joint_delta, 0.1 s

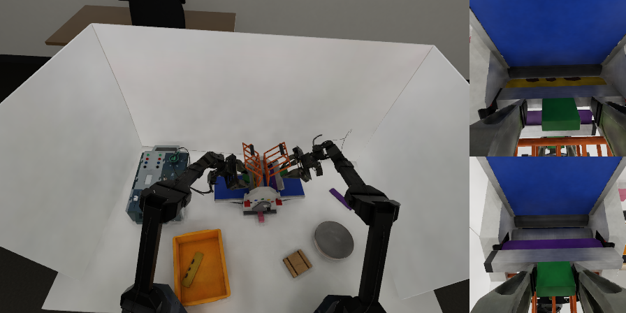R joints 0 41 -20 48 81 70, 504 -133 169, -10 73 -67, -99 -13 1, 32. L joints -15 36 -6 -56 54 -79, 486 16 133, 8 -71 -70, 99 11 0, 61. Camera -73 63 980, 62 1 -78, 5 -100 3

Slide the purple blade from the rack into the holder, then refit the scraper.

R503500504501496499468 L500497502498499505501
